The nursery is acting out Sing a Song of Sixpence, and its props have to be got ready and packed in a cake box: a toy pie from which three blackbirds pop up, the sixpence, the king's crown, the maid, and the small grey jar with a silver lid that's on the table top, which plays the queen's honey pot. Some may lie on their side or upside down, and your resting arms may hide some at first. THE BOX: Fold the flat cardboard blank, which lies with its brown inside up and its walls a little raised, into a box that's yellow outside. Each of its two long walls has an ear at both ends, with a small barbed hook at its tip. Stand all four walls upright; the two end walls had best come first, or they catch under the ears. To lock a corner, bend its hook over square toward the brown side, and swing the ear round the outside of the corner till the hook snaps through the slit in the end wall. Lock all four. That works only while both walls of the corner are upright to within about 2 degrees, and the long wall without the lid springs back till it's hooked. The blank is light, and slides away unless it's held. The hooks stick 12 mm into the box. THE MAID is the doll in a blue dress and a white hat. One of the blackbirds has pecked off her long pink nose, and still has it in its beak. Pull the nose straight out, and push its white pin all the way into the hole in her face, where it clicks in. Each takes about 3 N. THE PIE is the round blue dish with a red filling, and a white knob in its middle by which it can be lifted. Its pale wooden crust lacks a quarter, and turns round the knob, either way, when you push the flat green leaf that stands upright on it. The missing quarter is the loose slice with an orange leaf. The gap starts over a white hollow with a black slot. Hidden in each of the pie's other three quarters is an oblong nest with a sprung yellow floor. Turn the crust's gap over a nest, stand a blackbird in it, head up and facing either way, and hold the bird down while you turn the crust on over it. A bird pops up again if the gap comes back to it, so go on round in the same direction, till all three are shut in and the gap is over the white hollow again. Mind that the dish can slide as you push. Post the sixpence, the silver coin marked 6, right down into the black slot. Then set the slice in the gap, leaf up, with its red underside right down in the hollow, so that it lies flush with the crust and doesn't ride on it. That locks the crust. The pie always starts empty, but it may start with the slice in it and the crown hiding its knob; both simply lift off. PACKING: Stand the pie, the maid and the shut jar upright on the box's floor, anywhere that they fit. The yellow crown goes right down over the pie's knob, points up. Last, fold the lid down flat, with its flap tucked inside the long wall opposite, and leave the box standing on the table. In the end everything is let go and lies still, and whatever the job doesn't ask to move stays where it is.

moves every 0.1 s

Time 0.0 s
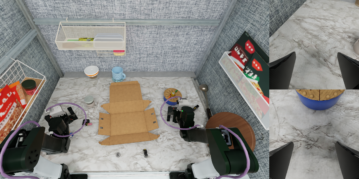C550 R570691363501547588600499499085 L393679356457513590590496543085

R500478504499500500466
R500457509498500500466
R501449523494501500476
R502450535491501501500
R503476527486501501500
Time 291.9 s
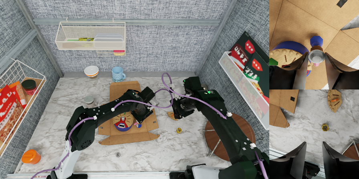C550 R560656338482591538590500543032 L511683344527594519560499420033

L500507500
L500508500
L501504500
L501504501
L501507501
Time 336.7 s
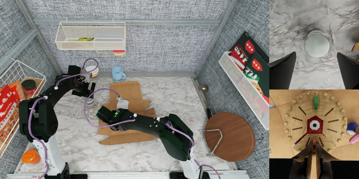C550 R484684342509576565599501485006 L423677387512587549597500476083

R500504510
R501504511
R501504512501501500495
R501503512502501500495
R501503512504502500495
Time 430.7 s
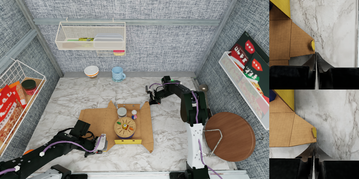C550 R527696385422562500501501600000 L458697301570572497499497400000

R490484505 L512488505503497500500
R490486502 L513486507503497500500
R489487496 L512483512504497500500
R487487492 L511480518505497500500
R486485489 L511478523506496500500
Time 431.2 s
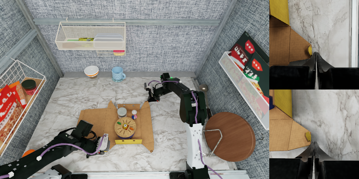C550 R524692387422562502502499600000 L462693300570571496499496400000

R485483486 L510478522505497501500
R485481483 L510482522505497502500
R485480479 L510483525505497502500
R489483481 L508486524506497501500
R491487480 L507487527508498500500
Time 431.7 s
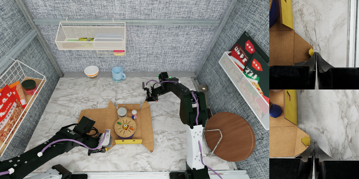C550 R520689385421561502501499600000 L464690301569572494500491400000

R493491481 L508487529510498500500
R495492482 L508487530510498499500
R496489484 L508486532511499499500
R496488486 L508486535512498498500
R497488488 L509486534513499498500
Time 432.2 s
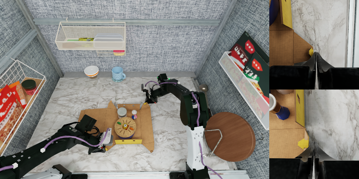C550 R519689380421562499501503600000 L464690301568573491500487401000

R498489488 L509486536514499497500
R498489488 L509486539515499497500
R498490489 L509486539516499497500
R498489492 L509486538517500497500
R498489495503500498500 L509486538518500497500
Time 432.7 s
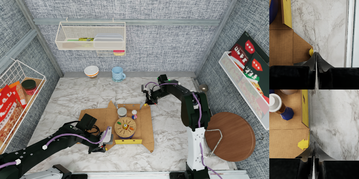C550 R519689378421562499501503600000 L464690302568573489501484401000

R498489495503500498500 L509486538518500497500
R498489495503500498500 L509486538518500497500
R498489495502500498500 L509486538518499497500
R498489495502500498500 L509486538518499497500
R498489495502499498500 L509486538518499497500
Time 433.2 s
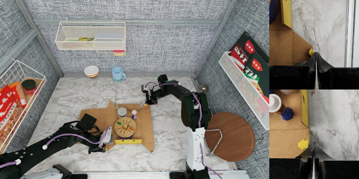C550 R519689378421562500502503600000 L464690302568573489501484401000

R498489495503499498500 L509486538518499497500
R498489495503499498500 L509486538518499497500
R498489495503499498500 L509486538518499497500
R498489495503499498500 L509487536517499497500
R498489495503499498500 L508490531515499498500
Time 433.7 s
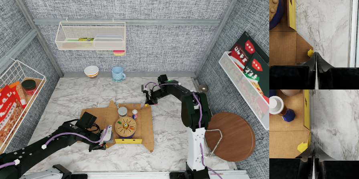C550 R519688378421562500502503600000 L464688305568573492501488401000

R498490496502499498500 L507493527513500498500
R499493498 L506494525513499498500
R501498499 L505495524512499499500
R503502500 L504497520510499499500
R503502501 L502498514507499500500
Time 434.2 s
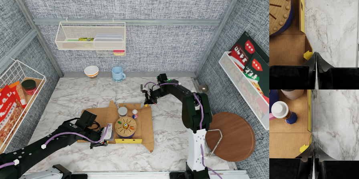C550 R518686377422562500501500600000 L466687309570572498500497400000

R502502501 L501499510505499500500
R502501501 L501500507503499501500
R502501501 L500500506
R502501501 L500500505
R502501501 L500500504
R502501501 L500500504
R502501501 L500500504
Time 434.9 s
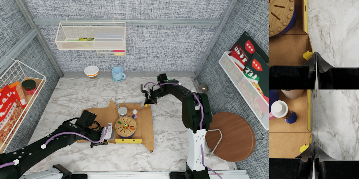C550 R518686377422563500501500600000 L466687310570572499500499400000

L500500504
L500500504
L500500504
L500500503
L501501502
